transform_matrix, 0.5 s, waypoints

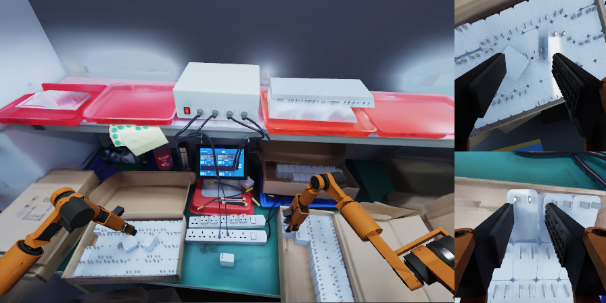R 528 -263 77, 6 10 -99, 100 -4 6, 31. L 443 369 208, 24 -10 -97, -35 -94 1, 46. Base. Camera 53 0 961, 73 0 -68, 0 -100 0
right matrix: 0.036 0.998 0.060 0.528 0.994 -0.042 0.102 -0.263 0.104 0.056 -0.993 0.077; gripper: 0.031
left matrix: 0.906 -0.349 0.238 0.443 -0.336 -0.937 -0.096 0.369 0.257 0.007 -0.966 0.208; gripper: 0.046
base: 0.000 0.000 0.000

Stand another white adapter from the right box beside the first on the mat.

right matrix: 0.040 0.997 0.060 0.528 0.994 -0.046 0.102 -0.263 0.104 0.056 -0.993 0.070; gripper: 0.033
left matrix: 0.907 -0.348 0.237 0.443 -0.335 -0.937 -0.096 0.369 0.255 0.007 -0.967 0.208; gripper: 0.048
